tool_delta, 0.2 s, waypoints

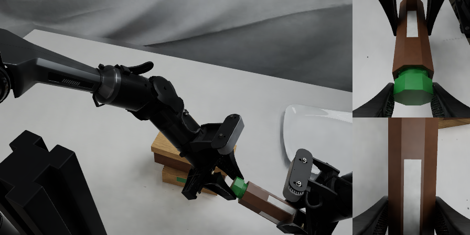R 200 502 248, -41 89 20, 45 1 89, 42. L 104 483 297, 65 68 -34, -47 1 -88, 36. Camera 616, 0 72 70, 100 0 0

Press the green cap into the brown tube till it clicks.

R501500500500500500489 L504501507500500499490
